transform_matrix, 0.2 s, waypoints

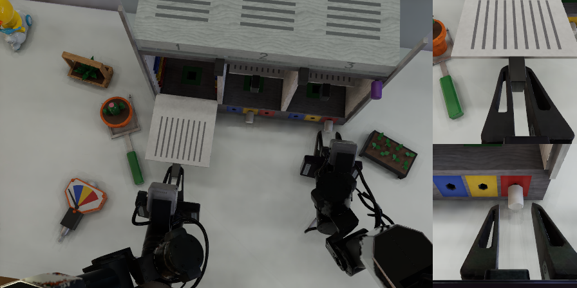R 410 -143 32, 93 5 -35, 5 -100 0, 31. L 276 138 100, 94 4 -34, 4 -100 -1, 14. Camera 147 42 855, 25 4 -97, 16 -99 0
right matrix: 0.352 0.048 0.935 0.410 0.018 -0.999 0.045 -0.143 0.936 0.001 -0.353 0.032; gripper: 0.031
left matrix: 0.338 0.038 0.940 0.276 0.008 -0.999 0.038 0.138 0.941 -0.005 -0.338 0.100; gripper: 0.014

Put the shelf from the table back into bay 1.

right matrix: 0.345 0.048 0.937 0.412 0.014 -0.999 0.046 -0.144 0.939 -0.003 -0.345 0.033; gripper: 0.032
left matrix: 0.341 0.040 0.939 0.281 0.009 -0.999 0.040 0.140 0.940 -0.005 -0.341 0.099; gripper: 0.000
